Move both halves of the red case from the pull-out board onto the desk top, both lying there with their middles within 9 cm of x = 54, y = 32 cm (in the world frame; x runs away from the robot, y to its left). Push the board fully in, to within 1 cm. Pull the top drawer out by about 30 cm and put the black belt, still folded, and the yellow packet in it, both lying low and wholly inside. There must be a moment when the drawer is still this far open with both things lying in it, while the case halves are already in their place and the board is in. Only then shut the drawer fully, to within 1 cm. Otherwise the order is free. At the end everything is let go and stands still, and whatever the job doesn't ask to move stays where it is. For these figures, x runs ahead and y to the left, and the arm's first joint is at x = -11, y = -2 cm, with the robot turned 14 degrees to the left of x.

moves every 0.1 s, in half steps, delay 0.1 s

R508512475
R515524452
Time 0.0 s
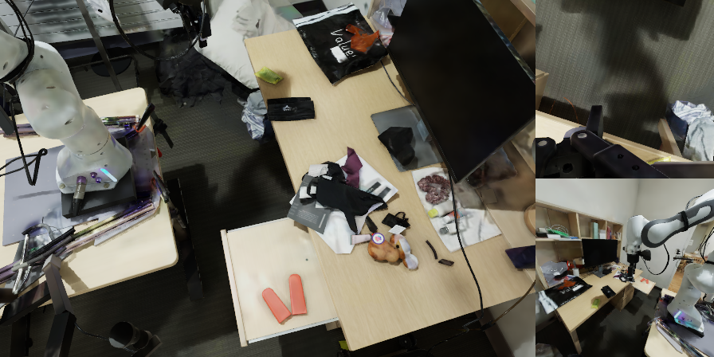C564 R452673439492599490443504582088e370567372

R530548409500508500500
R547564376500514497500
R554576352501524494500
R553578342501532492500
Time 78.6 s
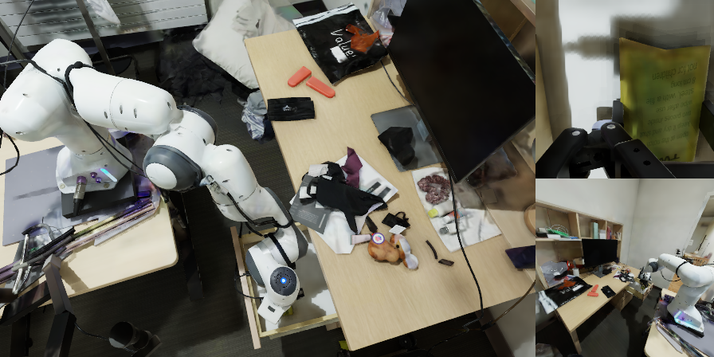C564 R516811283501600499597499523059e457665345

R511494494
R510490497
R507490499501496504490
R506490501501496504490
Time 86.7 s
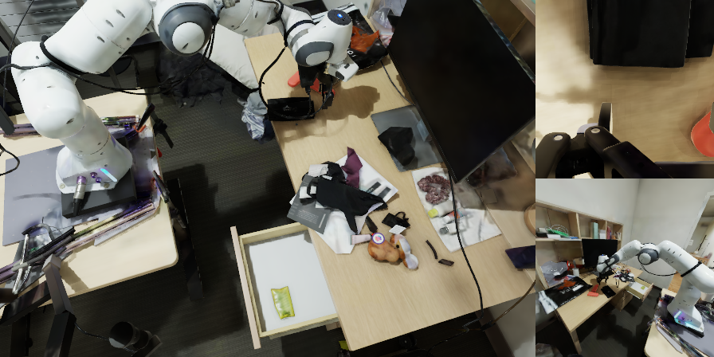C564 R552749449500600500493500600073e452630411

R494542492500500500466
R498546497500498497475
R489536499500498497485
R481526502501498494494
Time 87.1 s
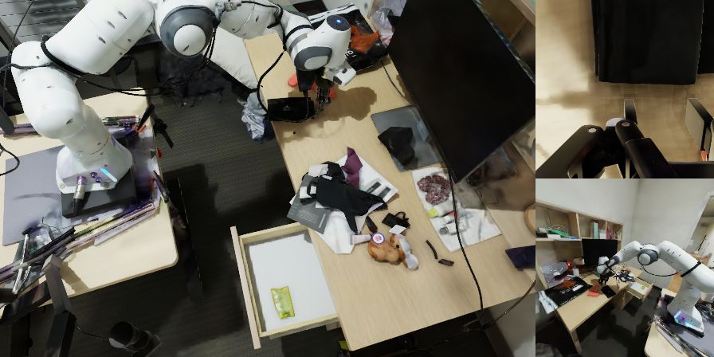C564 R550754448497600499493501600039e452631411

R462514500501498494500
R442506498501498494500
R433496497
R429490495
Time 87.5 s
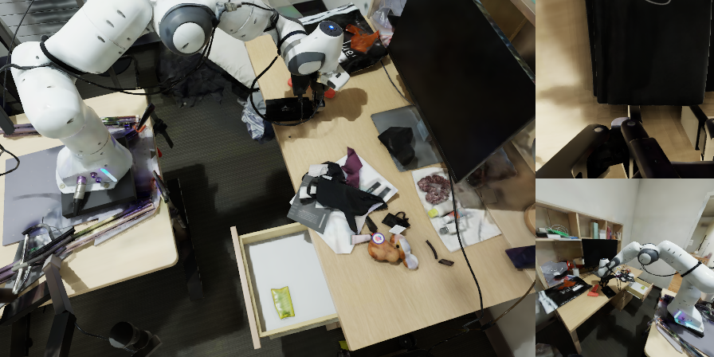C564 R545758448498600499492500600036e452630411

R447490494
R465490492
R484490492
R495490494
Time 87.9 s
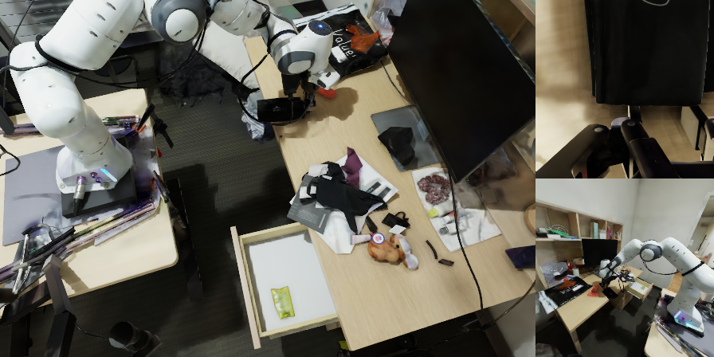C564 R538757448497600499492501600036e449624412

R499492496502502493500
R503492498502502493500
R502494499
R500494500
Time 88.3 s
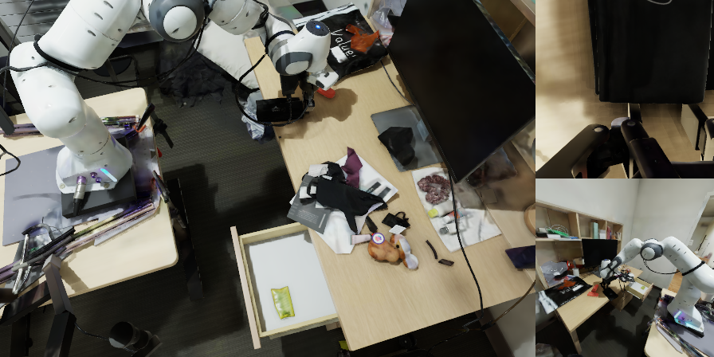C564 R538757447499600499492501600036e448622412

hold
hold
hold
hold
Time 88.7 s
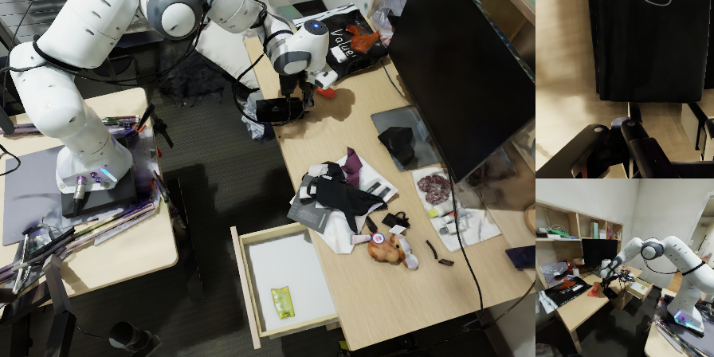C564 R537756447500600500492501600036e448621412

hold
hold
hold
R501504502
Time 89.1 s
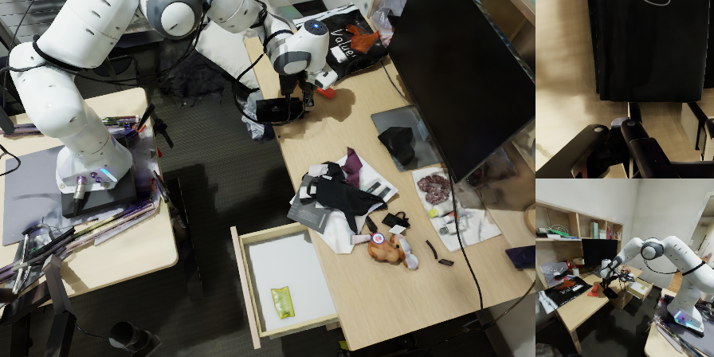C564 R538756447500600500493500600036e448620412

hold
R508480501
R513456500
R503428498514494504500
R489408493527488509500
R463408479545480515500
R441414465558474518500
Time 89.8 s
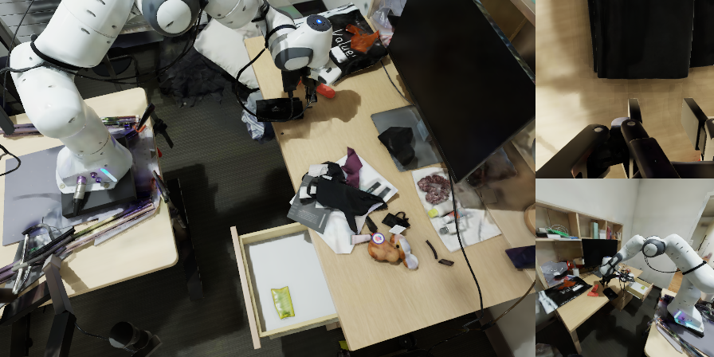C564 R539748448501600507491493599036e448616409

R425428455563470519500
R414438451567468516500
R405452455568468515500
R404460459567468513500
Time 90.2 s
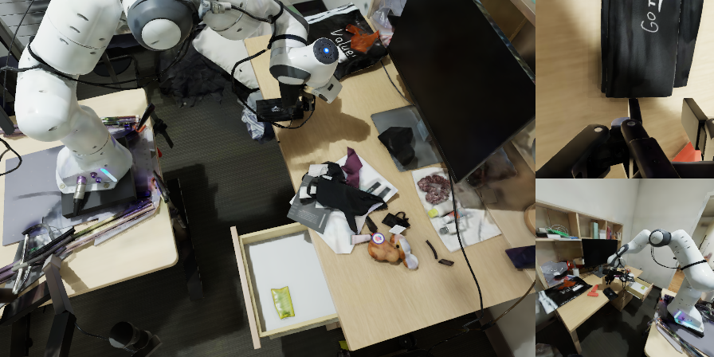C564 R530739440488591540481458589036e450605388

R409470466566484509516
R417476469565498504516
R424482471563516499513
R426484472562528497500
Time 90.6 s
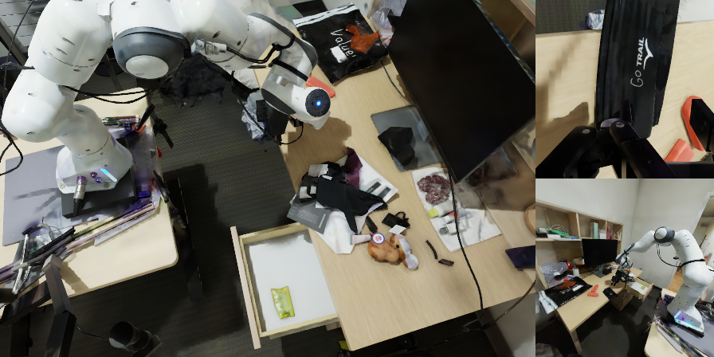C564 R517738434484573566483432571052e450603370

R432490472559536497500
R439498472557540495500
R447508476557542495500
R454514481559542494500
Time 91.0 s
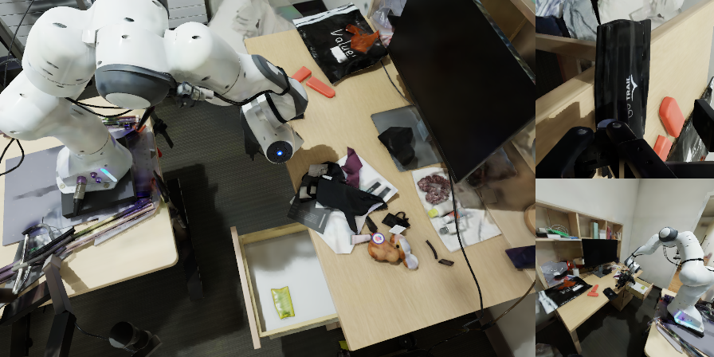C564 R506740429497555584495416555052e449604356

R463520489562544491500
R474526493564546490500
R488534502558542489500
R500542510551540490500
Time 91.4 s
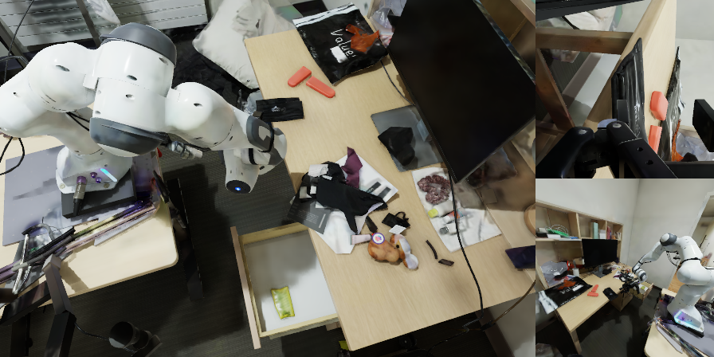C564 R496745426516532593505405531052e449615339

R518544516537528491500
R532544521524518491500
R542526515514510489500
R545508508508506488500
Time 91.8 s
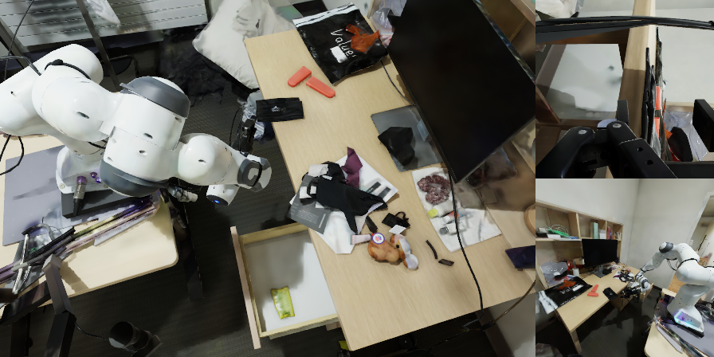C564 R491753429528517595509402515052e449631330

R542496502507506489500
R539490497505504491500
R534488498505504491500
R533488499505504491500
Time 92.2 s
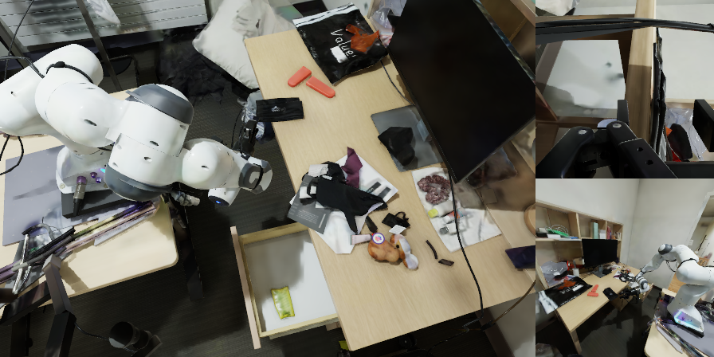C564 R493755430529515594508401514052e450635329

R526492500504502492500
R516496500503502495500
R507500502
hold
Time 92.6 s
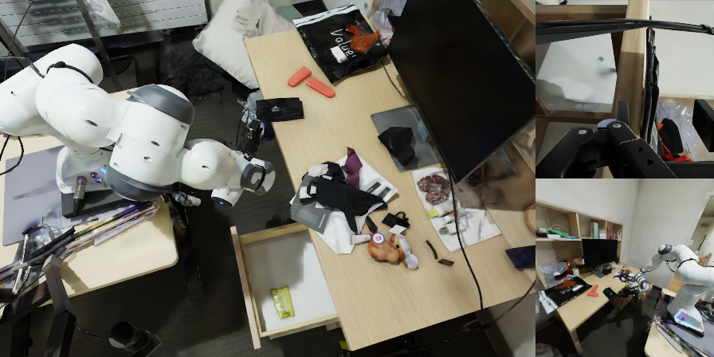C564 R497754429531513594504401512052e450636329

hold
hold
hold
R500498497
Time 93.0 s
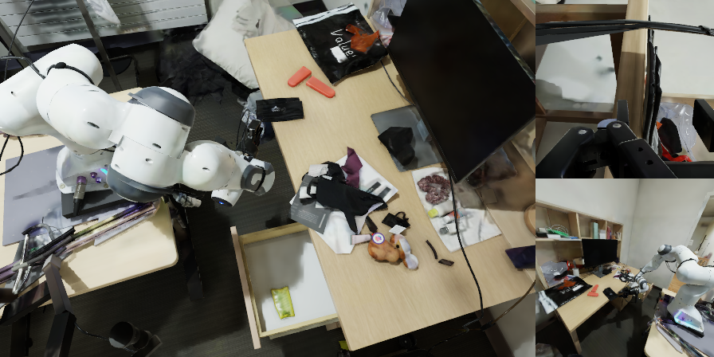C564 R497754430531512594504401511052e450637330

R500496497
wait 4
R505496516
R512496534
R516498549
R516504559
R512514554
R510520548494498502500
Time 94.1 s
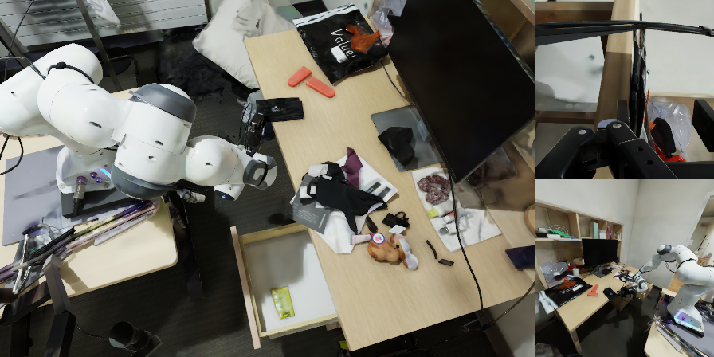C564 R499751436531510594503400509052e451637331

R507522531494498502500
R505522516494500502500
R503522508494500502500
R501520504494500502500
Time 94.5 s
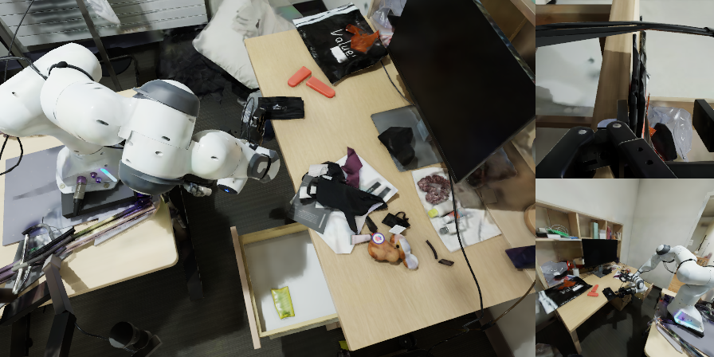C564 R500751440531510595504401509052e453638334

R501520504
R499520506
R499516506496500501460
R499510506497500500460
